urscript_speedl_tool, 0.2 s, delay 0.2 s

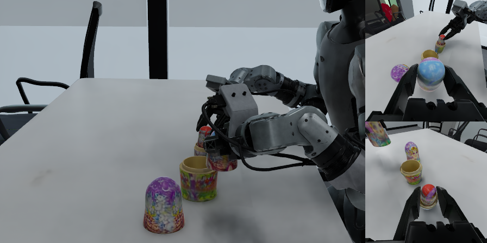R 53 362 1001, -54 47 -69, -78 1 62, 31. L 67 309 782, -35 42 84, 92 0 39, 46. Camera 460, 0 32 95, 100 0 0

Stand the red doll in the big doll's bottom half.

speedl(in_tool([0.127, -0.015, -0.035, 0.06, -0.03, -0.07]), a=5) # right
rq_move(255) # right
speedl(in_tool([0.000, 0.000, 0.000, 0.00, 0.00, 0.00]), a=5) # left
rq_move(249) # left
